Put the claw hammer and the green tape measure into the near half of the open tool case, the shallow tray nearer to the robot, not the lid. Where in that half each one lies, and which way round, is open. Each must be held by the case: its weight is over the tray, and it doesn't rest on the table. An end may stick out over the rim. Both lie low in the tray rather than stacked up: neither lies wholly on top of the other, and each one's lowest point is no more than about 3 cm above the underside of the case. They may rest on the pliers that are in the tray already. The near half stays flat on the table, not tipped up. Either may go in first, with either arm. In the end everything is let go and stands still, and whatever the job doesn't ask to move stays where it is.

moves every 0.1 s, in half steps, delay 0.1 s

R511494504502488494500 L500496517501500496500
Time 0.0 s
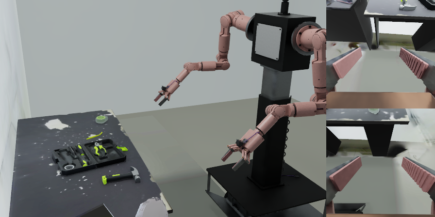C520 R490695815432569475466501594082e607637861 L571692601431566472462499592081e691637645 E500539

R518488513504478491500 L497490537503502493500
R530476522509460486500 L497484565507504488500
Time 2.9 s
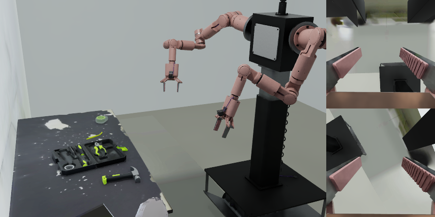C520 R514680825496594466401501515082e568609893 L569680655467594489469500595081e653631663 E500539

B519503500
B519503500
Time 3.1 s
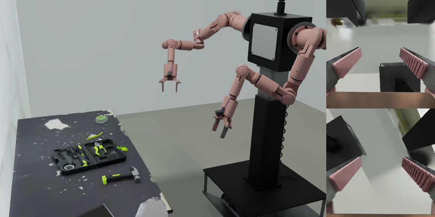C520 R512680824496594466401501515082e566609892 L567680654467594489469500595081e651631662 E500539

B520503500
B520502500
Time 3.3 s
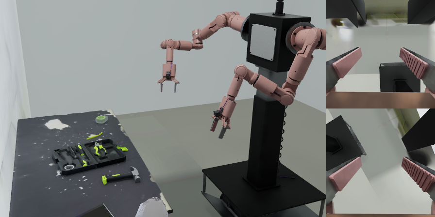C520 R510680823496594466401501515082e564609891 L565680653467594489469500595081e649631661 E500539

B520502500
B519502500
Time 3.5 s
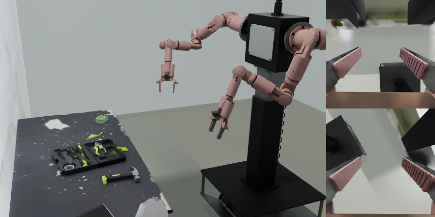C520 R507680822496594466401501515082e561609890 L562680652467594489469500595081e647631660 E500539

B519503500
B519503500
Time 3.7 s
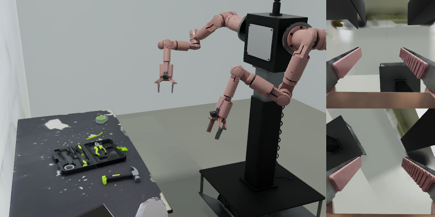C520 R505680821496594466401501515082e559609889 L560680651467594489469500595081e644631659 E500539

B519503500
B519503500
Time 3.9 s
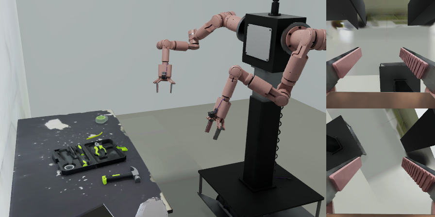C520 R503680820496594466401501515082e557609888 L558680650467594489469500595081e642631658 E500539

B519503500
B519503500
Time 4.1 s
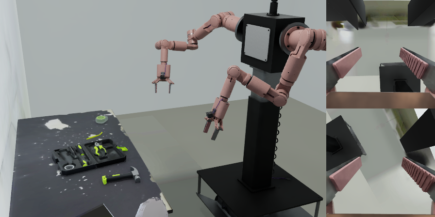C520 R501680819496594466401501515082e554609887 L556680649467594489469500595081e640631656 E500539

B519503500
B520503500
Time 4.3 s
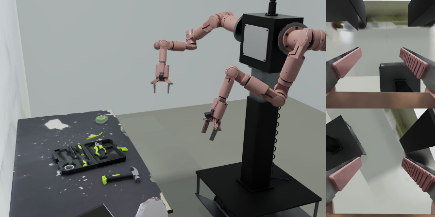C520 R498680818496594466401501515082e552609886 L553680648467594489469500595081e638631655 E500539

B520503500
B520503500
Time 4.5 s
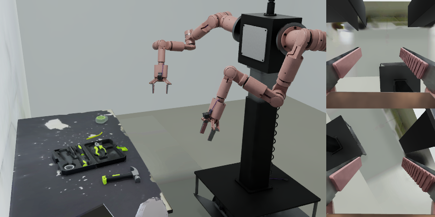C520 R496680817496594466401501515082e550609885 L551680647467594489469500595081e635631654 E500539

B519503500
B519502500
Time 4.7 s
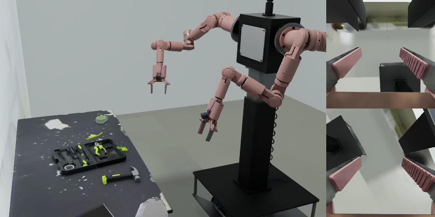C520 R494680816496594466401501515082e548609883 L549680645467594489469500595081e633631653 E500539

B519502500
B519502500
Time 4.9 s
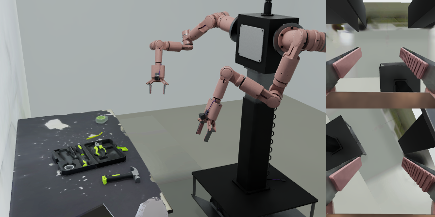C520 R491680814496594466401501515082e545609882 L547680644467594489469500595081e631631652 E500539

B519503500
B519503500
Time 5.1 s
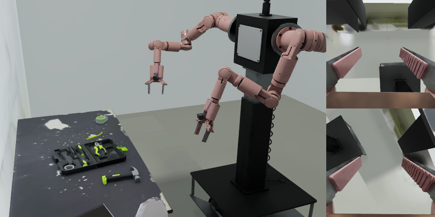C520 R489680814496594466401501515082e543609881 L544680643467594489469500595081e628631651 E500539

B519503500
B520503500
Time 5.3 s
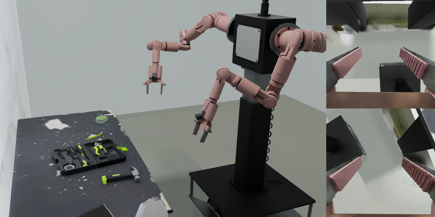C520 R487680812496594466401501515082e541609880 L542680642467594489469500595081e626631650 E500539

B520503500
B520503500
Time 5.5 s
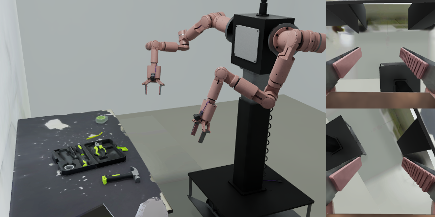C520 R485680811496594466401501515082e539609879 L540680641467594489469500595081e624631649 E500539

B519503500
B519503500
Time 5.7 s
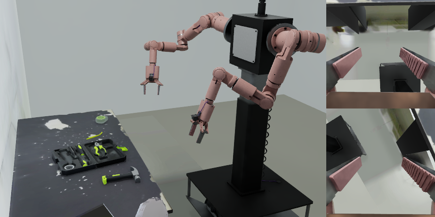C520 R482680810496594466401501515082e536609878 L537680640467594489469500595081e622631648 E500539

B519503500
B519502500
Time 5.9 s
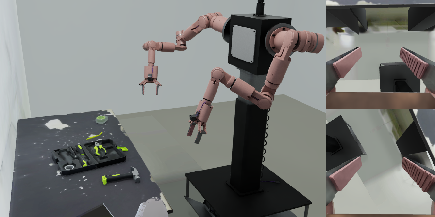C520 R480680809496594466401501515082e534609877 L535680639467594489469500595081e619631647 E500539

B519502500
B519502500
